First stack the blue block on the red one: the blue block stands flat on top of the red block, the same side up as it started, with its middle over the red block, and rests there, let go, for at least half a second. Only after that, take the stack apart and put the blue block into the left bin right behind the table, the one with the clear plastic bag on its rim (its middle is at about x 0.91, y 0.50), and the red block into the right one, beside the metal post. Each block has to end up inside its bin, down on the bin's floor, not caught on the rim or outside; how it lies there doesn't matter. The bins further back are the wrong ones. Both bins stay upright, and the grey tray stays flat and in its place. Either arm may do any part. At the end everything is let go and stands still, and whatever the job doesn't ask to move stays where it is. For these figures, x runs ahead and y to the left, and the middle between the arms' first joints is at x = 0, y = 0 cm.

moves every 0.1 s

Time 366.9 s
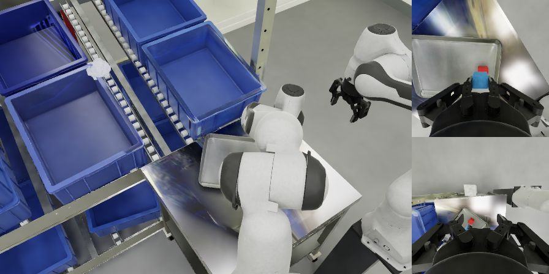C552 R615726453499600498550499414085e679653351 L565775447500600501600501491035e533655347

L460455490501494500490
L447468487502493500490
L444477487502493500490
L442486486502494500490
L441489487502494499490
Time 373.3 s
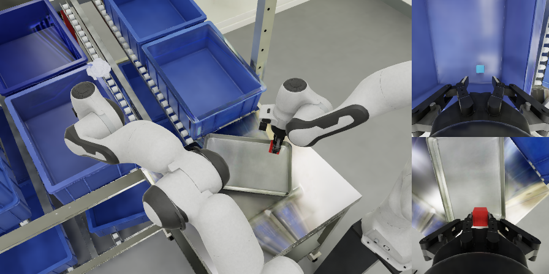C552 R565770452497600503528498596032e646645393 L402760451490598517583499555060e489676354

R481458537502514502490 L507463488
R478472541501512501490 L506472490
R478482539501511501490 L504477491
R482490531500509501490 L502489494
R486491526501506501490 L500498497
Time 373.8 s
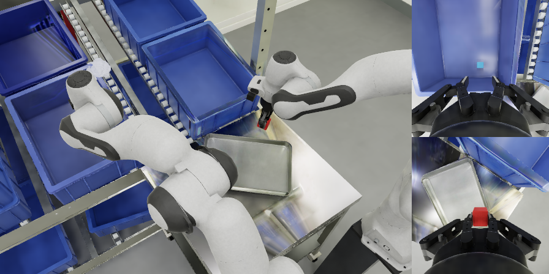C552 R555758470495600506546497589032e641647397 L405748447490598517583499555060e493669350

R494494512500503500490 L500503499
R498497504
R501500498
hold
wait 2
R496498508500502501490
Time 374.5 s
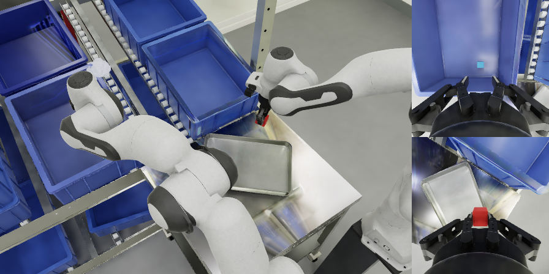C552 R553757473495600507549497587032e639648399 L405748447490598516583500555060e493669350

R491496517500505501490
R482492533501508502490
R477490541501510501490
R472487550501512502490
R470485553501513502490
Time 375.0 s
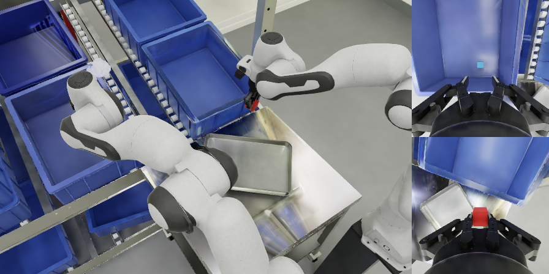C552 R543752492492599510564497577032e629654406 L405748447489598516583500555060e493669350

R469487555501513502490
R470489554501513501490
R469499554501513502490
R469507555501513502490
R475531544501512502490
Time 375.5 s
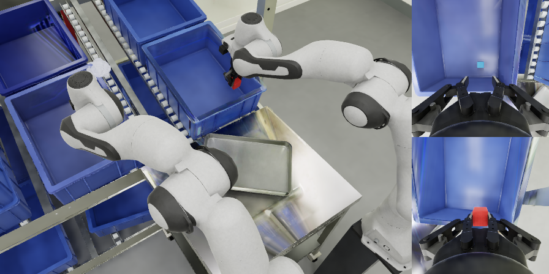C552 R527752519491598515581498559032e613670421 L405748447489598516583500555060e493669350

R480545535501512502490
R487557520500507501490
R491558514
R495555508
R496552507
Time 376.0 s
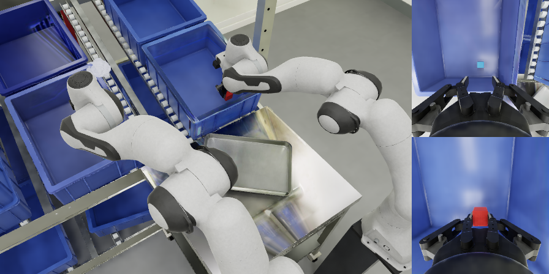C552 R522781527492598516585499552032e604689431 L405748447489598516583500555060e493669350

R496541506
R496533505
R497519504
R498513502
R499507502
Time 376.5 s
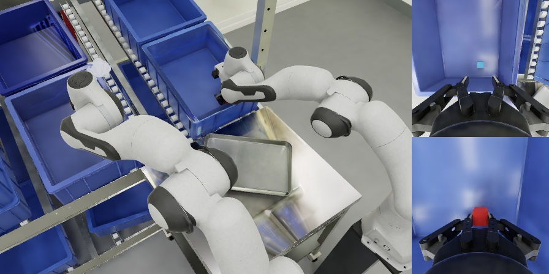C552 R521794529491598516585499552032e602697434 L405748447489598516583500555060e493669350

R499506502
R499503502500500501528
R499502501500500501528
R499501500500500501528
R500501500500500500520
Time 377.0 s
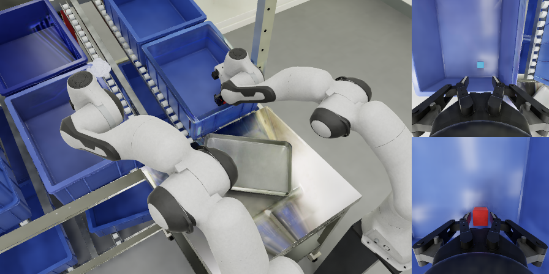C552 R521795529491598517585499552054e602697434 L405748447489598516583500555060e493669350

R501492499500500500511
R502483498
R503469495
R504462494
R506454491
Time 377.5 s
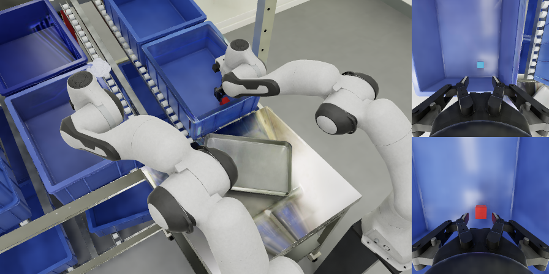C552 R522782528490598517585500552060e605689431 L405748447489598516583500555060e493669350

R508450490
R509448488
R508449487
R508458488
R508463489
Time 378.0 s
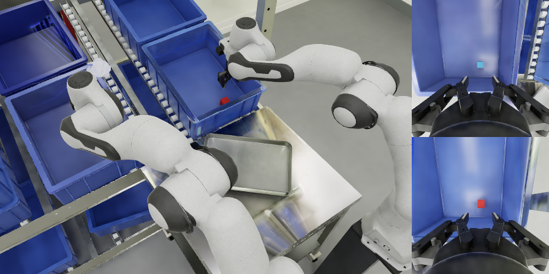C552 R525756522490598517585500552060e611675425 L405748447489598516583500555060e493669350

R507473491
R506477492
R504490496
R502498499
R501503501
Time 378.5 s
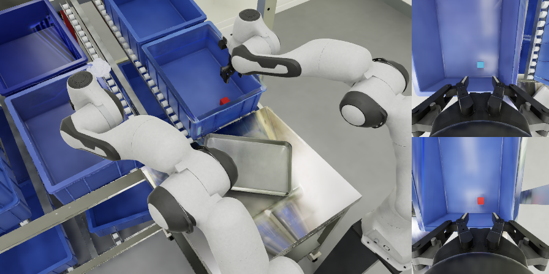C552 R527748520491598516585499552060e614670422 L405748447489598516583500555060e493669350

hold
hold
hold
hold
hold
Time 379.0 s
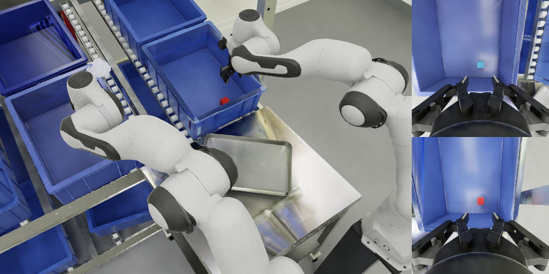C552 R527748520491598517585499552060e613670422 L405748447489598516583500555060e493669350

hold
hold
hold
hold
hold
